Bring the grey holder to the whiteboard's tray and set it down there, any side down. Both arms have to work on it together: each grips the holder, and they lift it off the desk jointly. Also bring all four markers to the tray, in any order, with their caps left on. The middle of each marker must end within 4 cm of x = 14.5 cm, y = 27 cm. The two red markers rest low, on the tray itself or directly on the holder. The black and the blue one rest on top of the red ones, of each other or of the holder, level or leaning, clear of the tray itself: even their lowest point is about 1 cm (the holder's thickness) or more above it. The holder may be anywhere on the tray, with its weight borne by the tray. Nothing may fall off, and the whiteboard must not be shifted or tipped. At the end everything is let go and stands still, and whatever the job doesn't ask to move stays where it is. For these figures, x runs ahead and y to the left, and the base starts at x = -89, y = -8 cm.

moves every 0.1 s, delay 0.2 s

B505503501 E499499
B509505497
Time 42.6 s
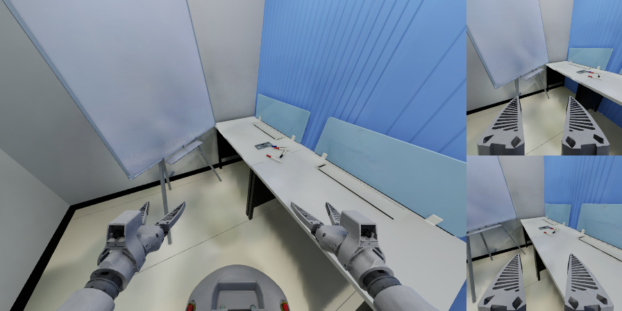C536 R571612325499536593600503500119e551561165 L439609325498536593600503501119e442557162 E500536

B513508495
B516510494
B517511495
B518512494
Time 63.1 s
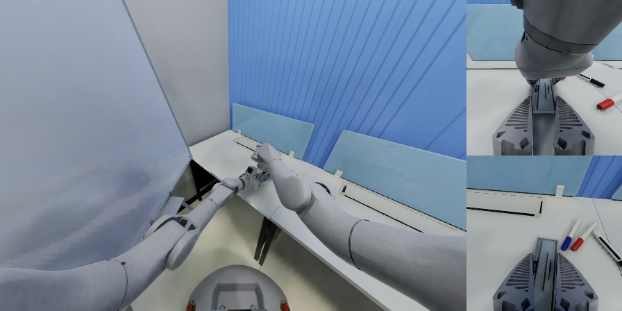C535 R561664425533581549582501442060e536568304 L549663412563544563571500429059e452589291 E500536

R500500500500500500495 L500501500500500500505
R500500500500500500495
R499500500500500500495
R499500500500500500505
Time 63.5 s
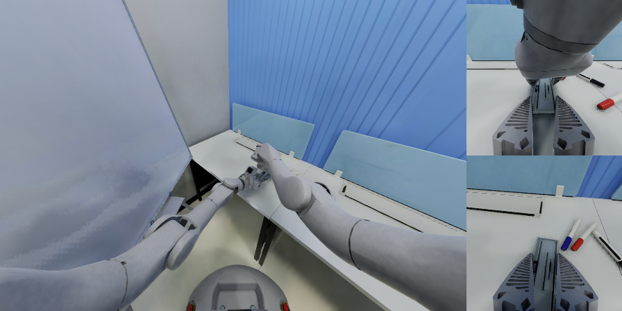C535 R561664425533581549582501442059e536568304 L549663412563544563571500429059e452589291 E500536

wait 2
R500498500 L500498500
R500495500 L500495500
R500490499 L500489500
R500487499 L499487499
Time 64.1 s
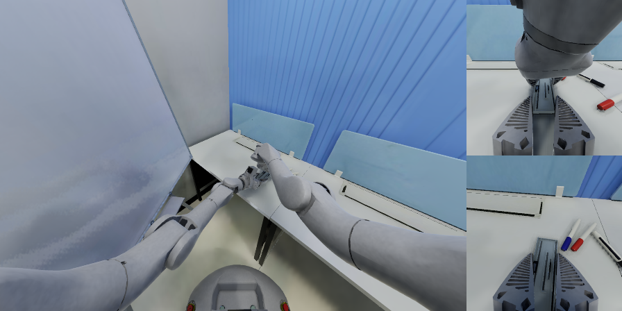C535 R561662426533581549582501442059e536568304 L549661412563544564571500429059e451590291 E500536

R499483499 L499483499
R499480499 L499479499
R499477498 L499477498
R499476498 L499476498
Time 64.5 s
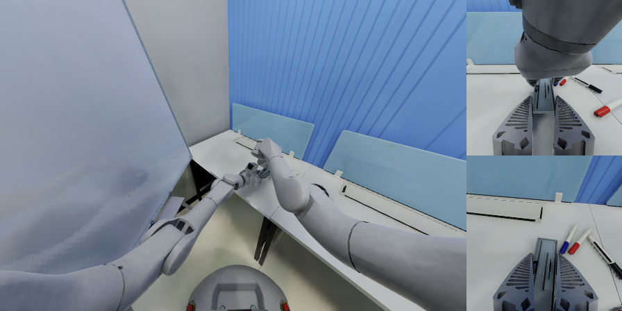C535 R562654426534580549582501442059e534569303 L549654413563544564571500429059e449592289 E500536

R498487498 L498487498
R498498499 L498498499
R499502498 L499502499
R499502498
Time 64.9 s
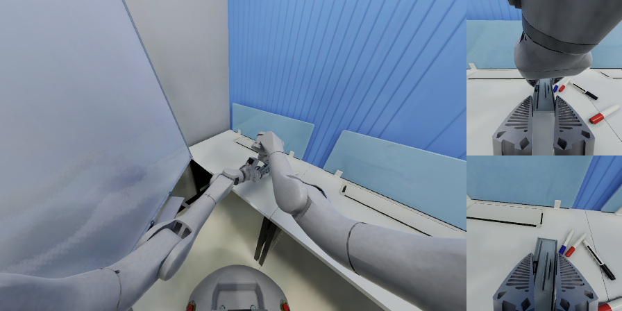C535 R562648426534580549582501442059e533569302 L549647412563544564571500429059e448593287 E500536

R499503499
R499503499
R499502499
hold
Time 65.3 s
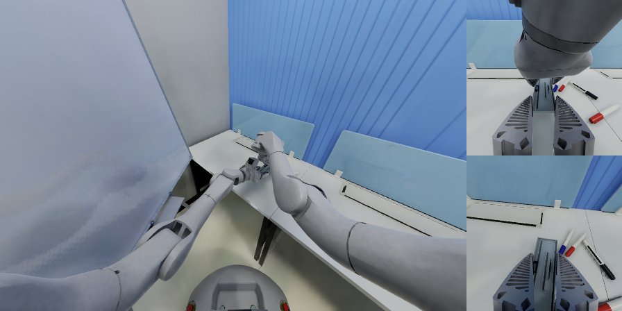C535 R562648425534580549582501442059e533568302 L549647412563544563571500429059e448593287 E500536

hold
R500500500499499500517
R500500500499499500517
R500500500500500500511
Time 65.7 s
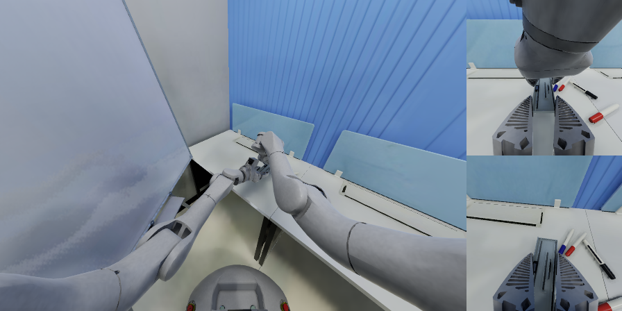C535 R561648425533581548582501442064e533568302 L549648412563544563571500429059e448593287 E500536

hold
hold
hold
hold
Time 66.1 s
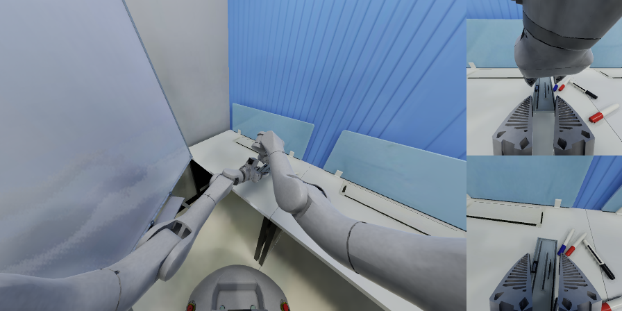C535 R561648425533581548582501443074e533568302 L549648412563544563571500429059e448593287 E500536

R500489500
R500477500
R506471495503497498500
R513468492507494496500
R509487490504496497500
R513497486504496497500 L491497488500497500500
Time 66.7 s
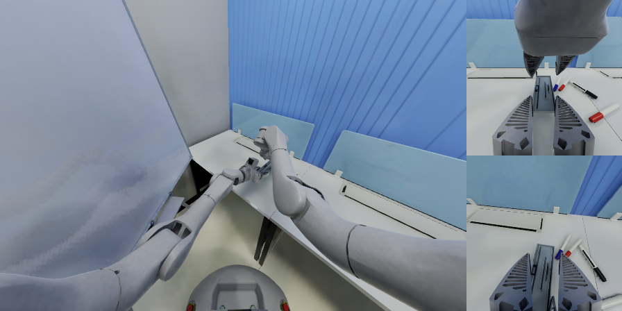C535 R564636425533577554584502446074e532573299 L549648412563544563571500429059e447594286 E500536

R519492485508493495500 L482495476500495500500
R522495482507493495500 L481498473499495500500
R519497479506492495500 L480499473499495501500
R515493478507490495500 L479497472500495501500
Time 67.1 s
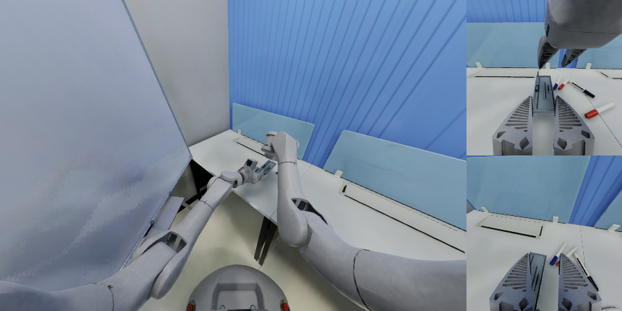C536 R574636421533571562587503451074e538587289 L550649406561544566573500432059e449601280 E500536

R514495477506492496500 L482497473500495500500
R510495475505491497500 L481498473499495500500
R503492474505488497500 L479497471499495500500
R503494475504489497500 L481497474500495500500
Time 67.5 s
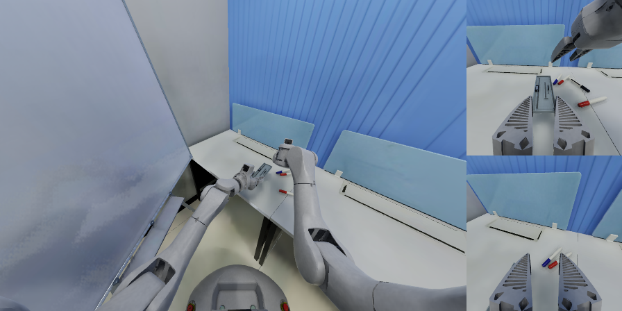C536 R579631412526561575593504464074e548601275 L541647395556545570578500438059e445608265 E500536

R500494474503489497500 L481498473500495500500
R497492473503488498500 L479497471499495500500
R499494475502489498500e538511471 L481497473499495500500
R497494474502489498500e541508471 L481497473499495500500
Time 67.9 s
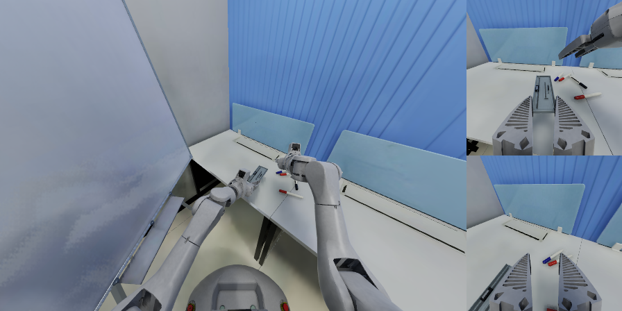C536 R578626403514555582598504481074e561609262 L533645384550545574583500444059e443611252 E500536

R497491472503488498500 L479496471500495500500
R495492475503489498500 L481497473500495500500
R493492475502488499500 L482497473499495500500
R491490473502487499500 L480496471499495500500
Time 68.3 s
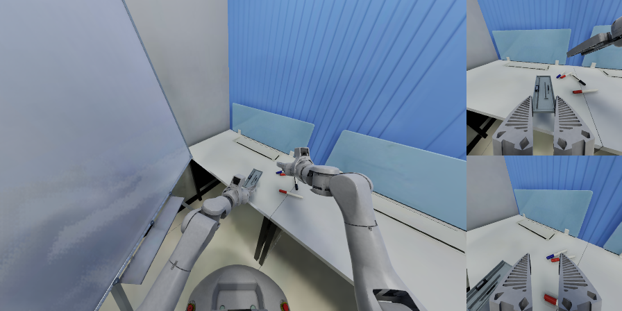C536 R575623393500552585600503498074e576611250 L525643374545545577586500450059e441611238 E500536

R493492476502489499500e541492472 L481496474499495500500
R490493475502488499500e543487470 L481497473499495500500
R492491473502487498500 L479496471500494500500
R491493475501488499500 L481497474500495500500
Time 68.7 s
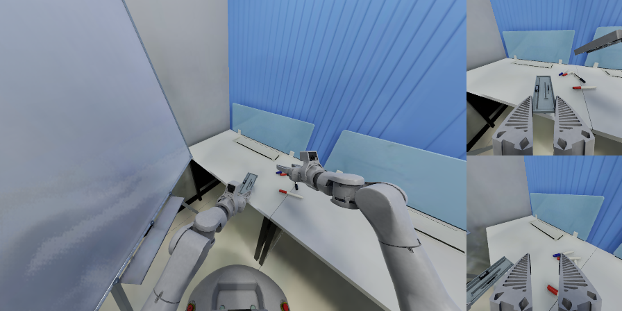C536 R571619384487549586599503514074e588609241 L518641365540545580589500455059e439610226 E500536

R489494474501488499500 L481495474500495500500
R488492472502487499500 L477493474500495500500
R490494475502489499500 L481495476500495500500
R496499487501494499500 L480496476500495500500
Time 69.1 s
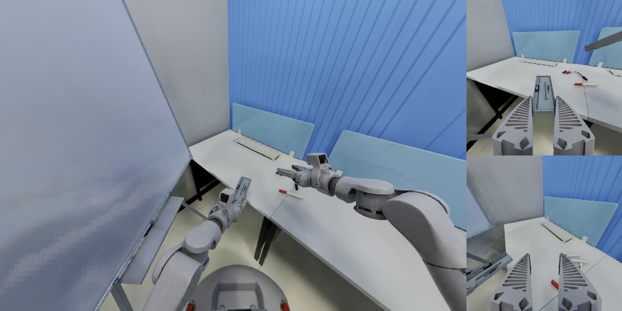C536 R567613373469546583594502534074e601603229 L508639353533546582593500463059e437606211 E500536

R500502496e507495495 L478494474500495500500
R502501500 L480495478500495500500
R502500501 L479496478500495500500
L475495477500494500500
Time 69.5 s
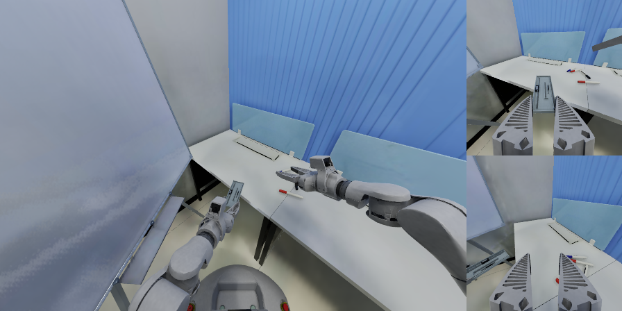C536 R565613369465546582592501539074e605599224 L500638344527546584595500469059e435599198 E500536

L479496480500495500500
L478496481500495499500
L472495480500494499500
L479497482499495499500
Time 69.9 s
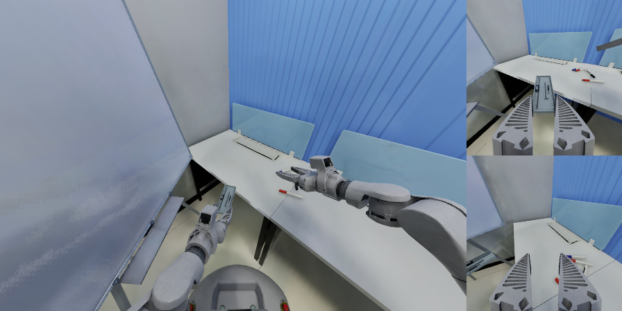C536 R565613369465546582592501539074e606599224 L490636336520546586597501477059e433591187 E500536

L478498484499496499500
L471497485500495499500
L478498488500495499500
L478500491500495499500e505484485
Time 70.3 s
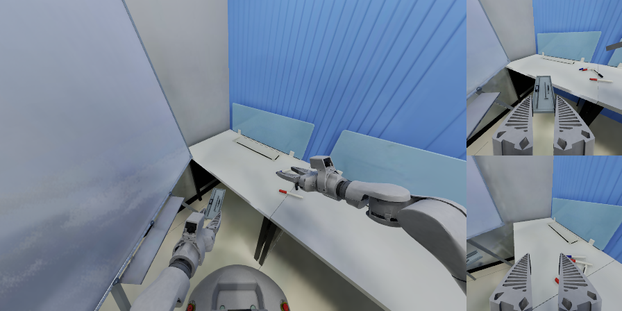C536 R565613369465546582592501539074e606599224 L478635330513547587599502484059e432582179 E500536

L469499494500494499500
L477500495499496498500
L477500500500496498500
L471501505500495499500
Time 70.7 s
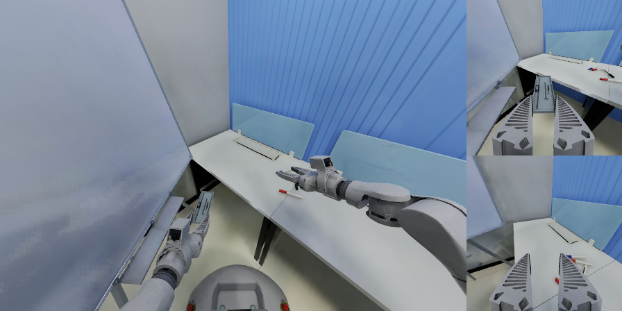C536 R565613369465546582592501539074e606599224 L467636327508548588600502491059e433576173 E500536

L478501504500497499500
L479503503500497499500
L476504504500496499500
L478503505500497499500
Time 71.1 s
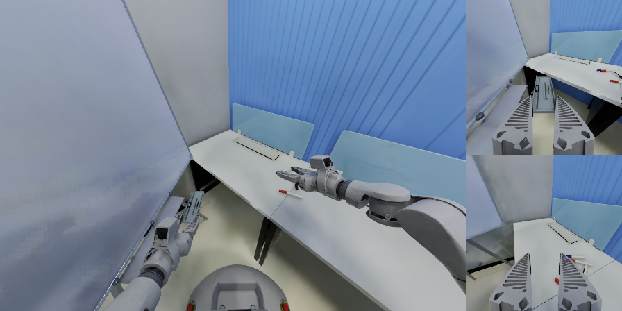C536 R565613369465546582592501539074e606599224 L456637328503548588600502496059e434575172 E500536

L489501503
L491502502500498499500
L489502502
L489502502500498499500
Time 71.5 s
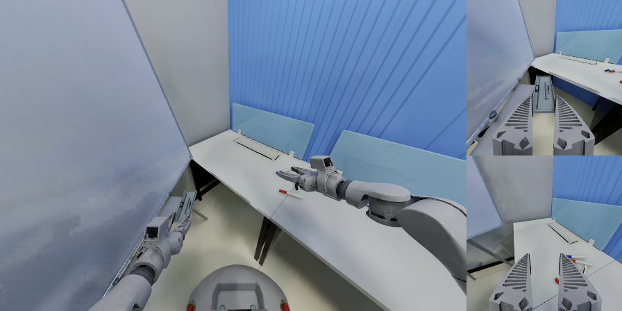C536 R565613369465546582592501539074e606599224 L450637329500547588600502499059e434575172 E500536

L492502502
L494502502
L495502501500499499500
L496502501
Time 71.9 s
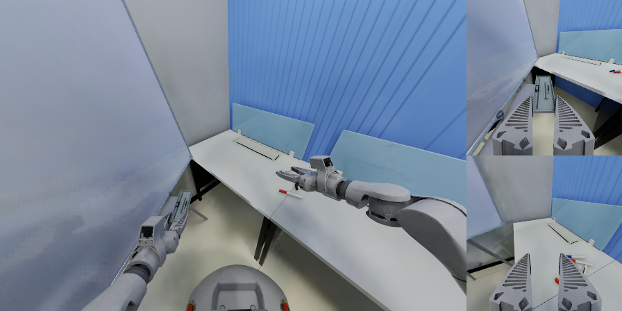C536 R565613369465546582592501539074e606599224 L445638330498547588600502501059e434575172 E500536

L495501501500499499500
L496501502500499499500
L497502501
hold
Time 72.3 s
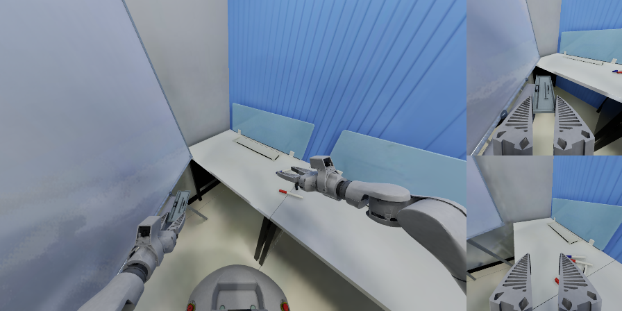C536 R565613369465546582592501539074e606599224 L442638331497547588600502502059e434575173 E500536

hold
hold
hold
hold
